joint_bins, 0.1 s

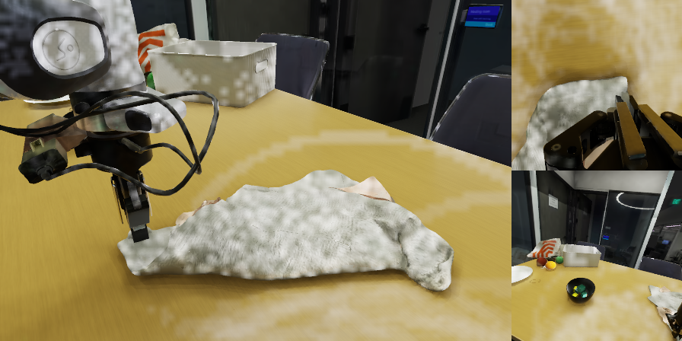R joints -4 -4 14 -157 -2 153 37, 384 68 26, -2 0 -100, 44 90 -1, 9. Camera 164 -322 338, 70 54 -47, 60 -80 -3

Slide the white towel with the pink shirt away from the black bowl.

126 124 123 123 128 129 119 0
